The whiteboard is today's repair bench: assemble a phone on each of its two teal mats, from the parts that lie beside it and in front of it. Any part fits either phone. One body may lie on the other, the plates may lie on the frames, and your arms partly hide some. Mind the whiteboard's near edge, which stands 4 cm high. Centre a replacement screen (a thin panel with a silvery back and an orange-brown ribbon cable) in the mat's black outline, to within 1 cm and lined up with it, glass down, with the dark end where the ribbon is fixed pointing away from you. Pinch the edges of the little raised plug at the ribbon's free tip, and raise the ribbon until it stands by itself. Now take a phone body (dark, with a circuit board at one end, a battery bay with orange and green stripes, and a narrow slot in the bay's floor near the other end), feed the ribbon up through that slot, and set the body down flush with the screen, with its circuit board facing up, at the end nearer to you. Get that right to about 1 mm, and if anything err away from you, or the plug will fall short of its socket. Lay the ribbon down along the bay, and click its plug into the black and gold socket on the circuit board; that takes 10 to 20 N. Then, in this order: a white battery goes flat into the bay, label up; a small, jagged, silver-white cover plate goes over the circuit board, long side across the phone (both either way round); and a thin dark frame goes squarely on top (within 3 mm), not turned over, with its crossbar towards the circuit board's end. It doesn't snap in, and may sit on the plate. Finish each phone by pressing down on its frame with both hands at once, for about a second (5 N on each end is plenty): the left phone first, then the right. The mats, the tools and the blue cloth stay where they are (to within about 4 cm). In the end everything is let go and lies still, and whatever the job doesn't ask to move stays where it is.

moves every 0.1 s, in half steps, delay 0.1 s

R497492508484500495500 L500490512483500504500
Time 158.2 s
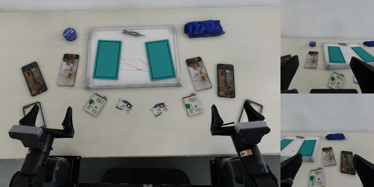C571 R569663298489524597599505510100 L432659296509517598600497491100

R496482517469498492500 L501478524467500507500
R496476528460498489500 L500472538458500511500
R495474537456498487500 L498472548456498510500
R493484548456496487500 L497482560453498510500
R493492555455494485500 L495490568451498509500
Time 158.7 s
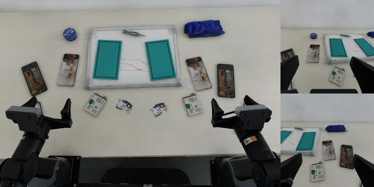C571 R568659302490546588599503510100 L432655302507541591600501491100

R492502561455494485500 L494502577452498508500
R491510566455492485500 L492510580452498508500
R493510545469496492500 L496510554467500503500
R494516546470496491500 L496518554470500502500
R493522552468494491500 L494528562467500503500
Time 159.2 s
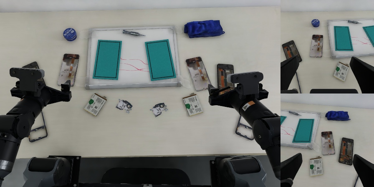C571 R566660313492569572599499513100 L430655316503566575600504493100

R495522549472494492500 L494524558470498502500
R495528549472494492500 L491530558470498502500
R493538552469494492500 L490542560467498503500
R493536552469494492500 L487542561468498501500
R494542551471494493500 L485550557468498501500
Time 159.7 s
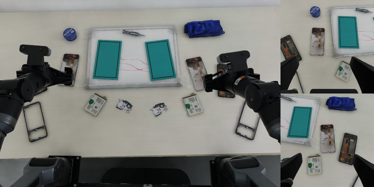C571 R565667325494584553599497516100 L428663330501583556600504492100

R493550548469492492500 L483556556468498501500
R492556550469492492500 L485562557468500501500
R496538533480494494500 L490542539477500502500
R496542528480494494500 L488544533478500500500
R494550532477494495500 L486554534477500499500
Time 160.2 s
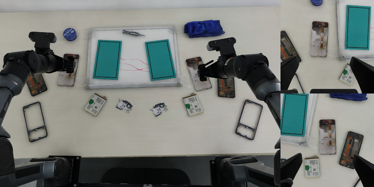C571 R564676334495593536598497520100 L425674340500593537600503494100

R494560536473494494500 L484566540474500500500
R496550528477494495500 L487556532477500499500
R496546521481494497500 L489548524481500500500
R496542517483494496500 L491540518484500499500
R498540515483494496500 L490538515486500500500
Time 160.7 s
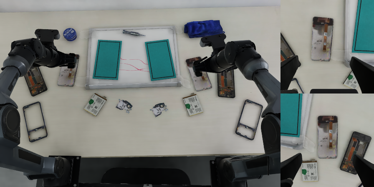C571 R563687340497598522597498522100 L422686347500597523600502494100

R498536511486496496500 L492534512487500501500
R499528509488496497500 L494528510488500500500
R498524506489496498500 L493522507491500499500
R498520506491496499500 L494518506493500500500
R498518506492496497500 L497518505493500500500
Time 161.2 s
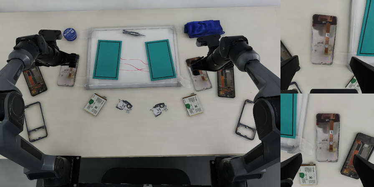C571 R563693342498599514597499524100 L421692349500599515600501495100

R497516505494496498500 L497518505493500500500
R498516503492496497500 L497516505493500500500
R499514502494496498500 L498512503
R500510500 L499506502
R500506500
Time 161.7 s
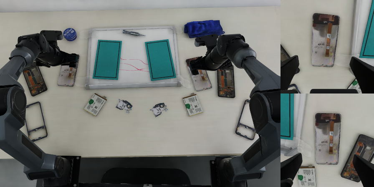C571 R563696344498599511597499524100 L420696350500599512600501495100

hold
hold
hold
hold
hold
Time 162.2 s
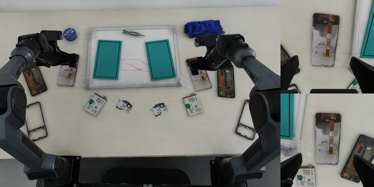C571 R563696344498599510597499525100 L420696350500599511600501495100

hold
hold
hold
R496528510500500500486 L498528511500502500486
R494550517498502499486 L498550518500504500486
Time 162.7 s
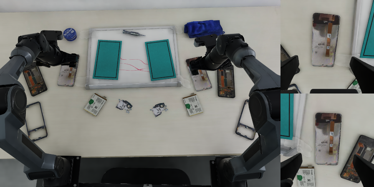C571 R563697344498600510597499526097 L420696350500599511600501495097

R492560521498502499493 L498562522500504500493
R493540519 L497542519
R495530518 L498532518506502499500
R497528519 L500526519507502500500
R497528519 L500526519507502500500
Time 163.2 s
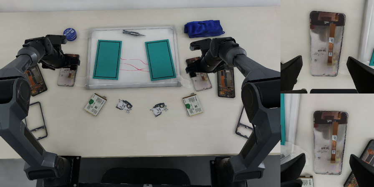C571 R562707345499600506597500526087 L419706352500600508600501492087

R499524516 L501524513
R499518513 L502520511
R500516512 L503518507
R501514510 L502516504
R500514507 L502516504
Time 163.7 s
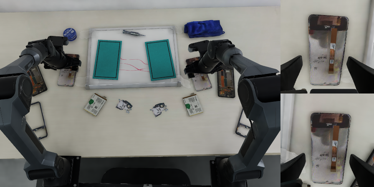C571 R561712347499600507597499526087 L419711354499600510600502491087

R501516506 L503520502
R501516503 L503520499
R502514501 L503514499
R500508500 L503508499
R500506500 L503504499
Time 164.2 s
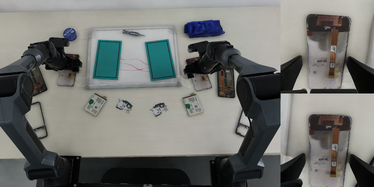C571 R561714348499600508597499526087 L419713354499599510600502491087

R500504500 L503504499
R500504500 L503504499
hold
R501504498
R501504498
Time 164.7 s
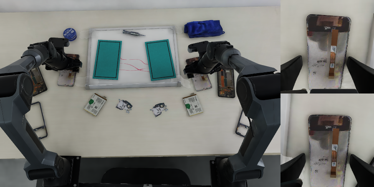C571 R561714348499600508597499525087 L419713354500599511600501492087

hold
hold
hold
R501504498500500500474 L501502498498500499474
R501504498500500500474 L501502498498500499474
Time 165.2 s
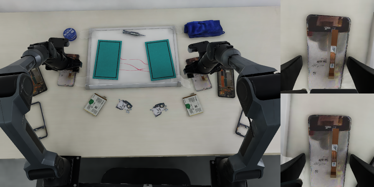C571 R561714348499600508597499525086 L419713354500599511600501492087

R502504497499500502487 L501502498498500499487
R500504496499500502489 L501502498497500501489
R499504497500500500489 L501502498497500501489
R499504497498498499489 L501502498498500499489
R499504497
R500504496
R502494497 L501492498
R499484497 L501482498
R494440498 L507440500
R488398500 L516398501
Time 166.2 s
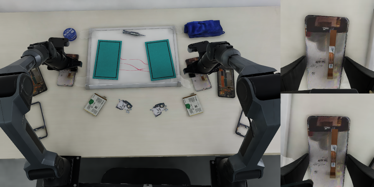C571 R561714348499600509597499525072 L419713354500599511600501492072

R464396515502504501490 L541396514
R440412531504506500490 L561412527508500503490
R437440531504508500490 L562440525508500503490
R433460531503508499490 L568460524506500502490
R430476531500508500490 L571470526
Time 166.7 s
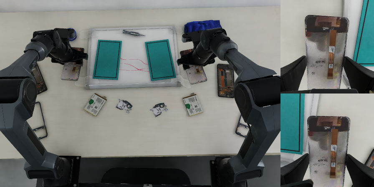C571 R551700351498600509597500524072 L430701356501600508600500491072

R426484534500510500490 L578476531504498500490
R448484526500508500490 L558482525
R445482527500508500490 L559482523
R438480530501508498490 L564482526504498500490
R434480534501510498490 L570482528507498500490
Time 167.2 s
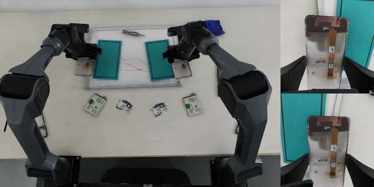C571 R538700357498600508598500519072 L444699360501600508600500491072

R445480527501508498490 L559480523507498500490
R454488520 L546488520504498500490
R465494518 L537494521
R472496518 L533496519
R476494515503504499490 L528496515507498500490
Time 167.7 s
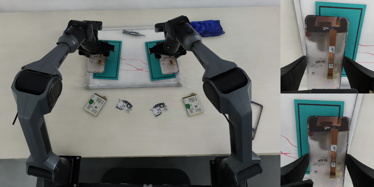C571 R526702362499600508599500517072 L455701364501600508600500492072

R480492513 L524492515507498500490
R483488513 L520488517507498500490
R485486512 L518486521507498500490
R488486511 L517486518507500500490
R488486511 L516486515507500500490
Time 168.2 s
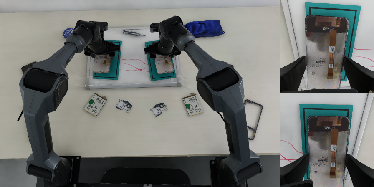C571 R522704364499600508599500516072 L459703365500600508600500492072

R488486511 L516486512507500500490
R492484509 L510484511507498500490
R496480507 L506480513507498500490
R500478504 L501480513507500500490
R500478504 L501478513507500500490
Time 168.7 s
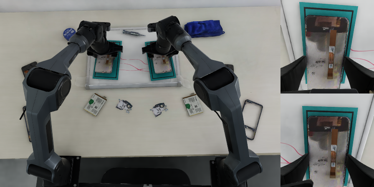C571 R520706364499600508599500516072 L461705365500600508600500493072

R501478506 L501480510507500500490
R501478506 L501480510507500500490
R501482503 L501480510507500500490
R501488503 L502482508506500499490
R499490502 L503484507
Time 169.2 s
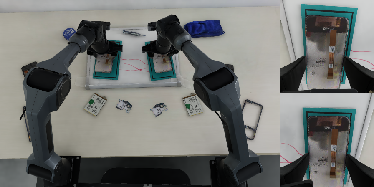C571 R520704365500600508599499515072 L461704366500600509600501492072

R499490502 L502490504
R499492502 L502496501
R499494502
hold
hold
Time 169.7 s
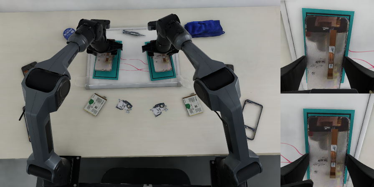C571 R520703365499600508599499515072 L461702366500599510600501492072

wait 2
R498512499 L504516500
R498524499 L507526500
R498530496 L508534498
R498534499 L504542493
R498530499 L503538492497498501490
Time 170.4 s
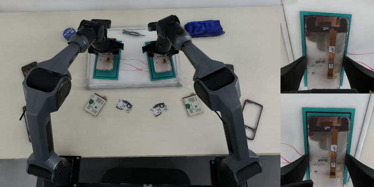C571 R521705365500600508599499515072 L463703368501599513600500492072

R498530499 L500534493
R500534500 L500532493
R500534500 L499530494
R501536498 L497532493
R501538498 L497532493
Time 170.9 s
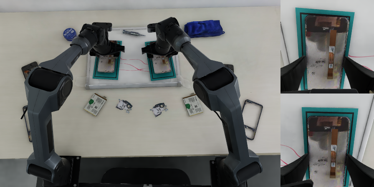C571 R520707365499600509599499515072 L463707367501599513600500493072

R502534497 L497528493
R501528498 L498524492
R501524498 L498520492
R501522498 L497518493
R501522498 L497516493
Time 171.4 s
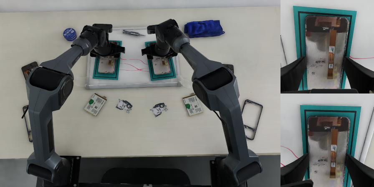C571 R520709365499600509599499515072 L463709367501599513600500494072

R501520498 L497516493
R501518498 L497514493
R501512498 L499508494
R501506498 L499504497
hold
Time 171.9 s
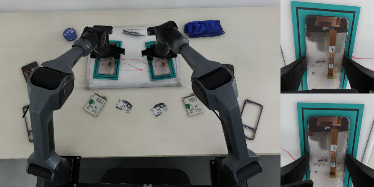C571 R520711364500600508599499515072 L463711366501599512600500494072

hold
hold
hold
R501500498500500500514 L500500500500502500514
R501500498500500500513 L500500500500500500513
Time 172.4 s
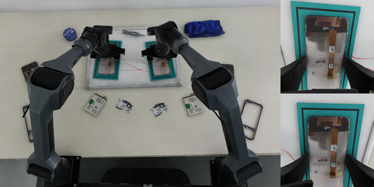C571 R520712365500600508599499515073 L463711366501599512600500493073

R500498500500500500509 L500500500500500500509
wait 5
R500484496 L499484494
R501468491 L499468490
R509468475506500502500 L503468476504500500500
R515474465511500502500 L508474462510500499500
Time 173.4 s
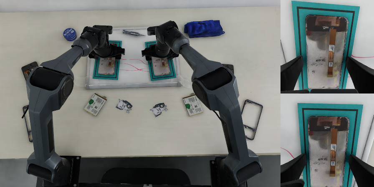C571 R520711364499600509599499515084 L463710366501599512600500493084

R512486474511500502500 L508484469510500499500
R509492482515500502460 L509490475513498499460
R508494484515500502460 L507490478513498499460
R508492484515500502460 L507490478514498497460
R504492493512500503476 L505490489511498498477
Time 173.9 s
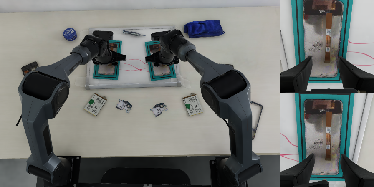C571 R524708357499599514599498514044 L464708358500598518600501493043

R501496498508500503489 L503496495508498498490
R499502502 L501500498
R499506502 L502504501
R500510504 L502508501
R500512504 L501510503
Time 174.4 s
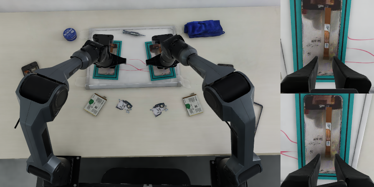C571 R524709355499598518599499515027 L465709357501598521600501493027

R500514504 L501514503
R501514503 L500512500
R501512503 L500508500
R502510501 L498504499
R500508500
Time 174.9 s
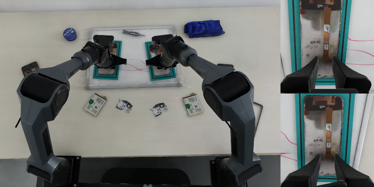C571 R524710356498598519599499515027 L465710357501598522600501493027

R500506500
R502506501
R502506501
R500504500
hold
hold
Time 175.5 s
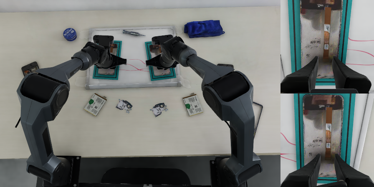C571 R524711356498598519599499515027 L465710357501598522600500494027

hold
R500500500500500500483 L500502500498500499483
R500500500500500500483 L500500500498500499483
R500500500500500500492 L500500500500500500492
hold
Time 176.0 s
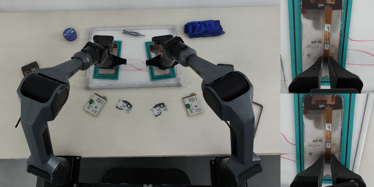C571 R524711356498598519599499515011 L465710357501598522600500494012

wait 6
R499486502502500501500 L501486503
R499470502504500500500 L500470504503500499500
R500458507 L500458507504500500500
R501446513506500502500 L500446512507500500500
R501442517506500502500 L500442519507498500500
R500440522509500501500 L498442522508498498500
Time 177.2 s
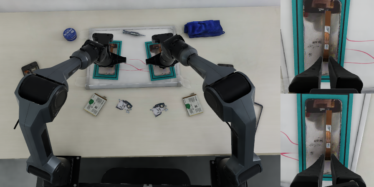C571 R524707356498598520599499515011 L465706358501597523600501494012

R501440529509500501500 L498444525507498500500
R501442532509500501500 L498446529507500500500
R502446534508502503500 L498450532507500500500
R502450534506500502500 L497452534507500500500
R502456537507500500500 L498458537507500500500
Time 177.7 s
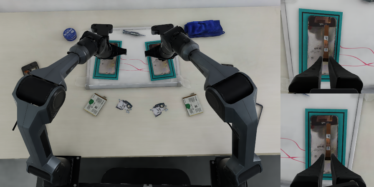C571 R522699362497597525599499514011 L466698363502596527600500494012

R501464539 L497464538506500502500
R502474537503500499500 L496474536
R504480531503500499500 L497480531503500502500
R506484525 L496484526
R506488516 L495488516
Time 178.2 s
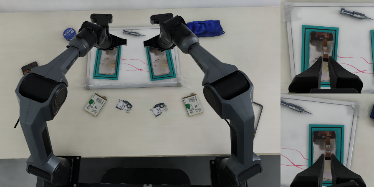C571 R521693369496596529599500514011 L467693370502595531600500495012

R506490516 L496488514502500501500
R506488516501498498500 L495488516
R505488518 L495486518504500500500
R505488518503500499500 L495486518
R505488518 L495486518
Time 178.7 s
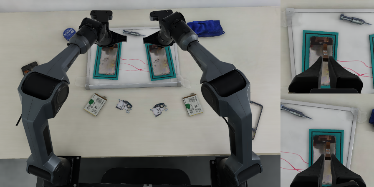C571 R521692372496595530599499514011 L466692374502595532600500495012

R506488513 L496488514
R506490509 L497488508
R508492505 L498490503
R507492504 L496490502
R508492503 L496490502
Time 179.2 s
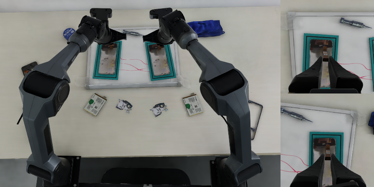C571 R521692374496595531599499514011 L466691375502594533600500495012

R508492503 L496490502
R503494502 L496492502
R501494503 L498494503
R499496502 L499494502
L499496502
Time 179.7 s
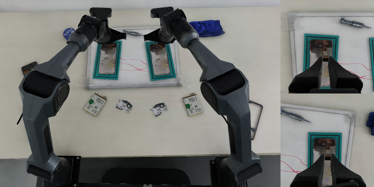C571 R522691374497595531599499514011 L466691376502594533600500495012

hold
hold
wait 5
R500500500500500500540 L500498500500500500540
R500500500500500500540 L500498500500500500540
R500500500500500500540 L500498500500500500540
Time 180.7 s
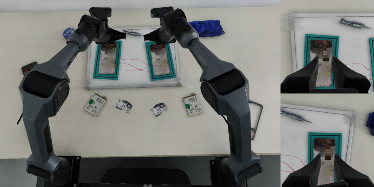C571 R522691375497595531599499514035 L466691376502594533600500495035

R500500500500500500540 L500500500500500500540
R500500500500500500528 L501500498500500500528
R500500500500500500512 L501500498500500500510
hold
hold
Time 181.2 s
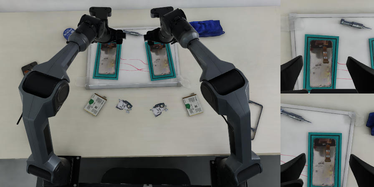C571 R522691375497595531599499514086 L466690376502594533600500495085

hold
hold
hold
hold
R500492486 L501494487
R500484474 L501486472
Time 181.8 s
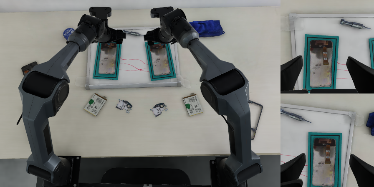C571 R522691374497595531599499514086 L466690376502594533600500495085

R501478465 L501480465
R498472466 L504478464
R495478478 L505486477
R493486488 L505494489
R493494496 L507500497
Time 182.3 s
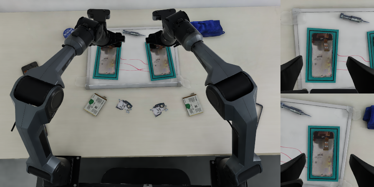C571 R523688369498595530599498514086 L465686370501594533600501494085

R492496497 L504502500
R494496498 L506502502
R494494498 L506502502
R496496500 L504502500
R496496500
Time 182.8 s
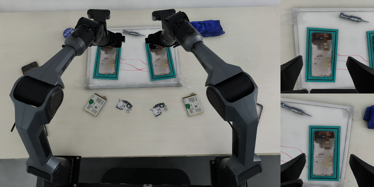C571 R523688368497595530599498514086 L465686369501594533600501495085

hold
hold
hold
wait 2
R526506488497502501500 L472504492497496501500
R554510475496504500500 L442508482496492500500
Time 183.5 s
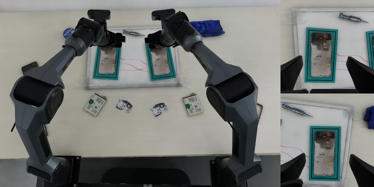C571 R522687368497595531599499514086 L465686369501594533600500495085

R573514468493506500500 L422510477496488500500
R581514469493508500500 L411508476496484500500
R580514468494508501500 L413508476497484498500
R574514466494508501500 L418508476495484497500
R572514465493508503500 L419508475495486497500
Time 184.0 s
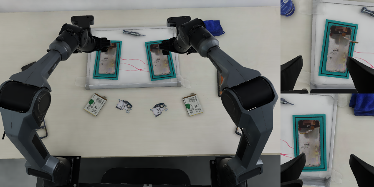C571 R536689362499596527600498509086 L451688364498595530600501503085

R573514463493508503500 L416508475495486497500
R572514465493508503500 L419508475497486498500
R572516465493508503500 L419510475497486498500
R575516465493508503500 L417510473494486498500
R573516463492508502500 L419510475494486498500
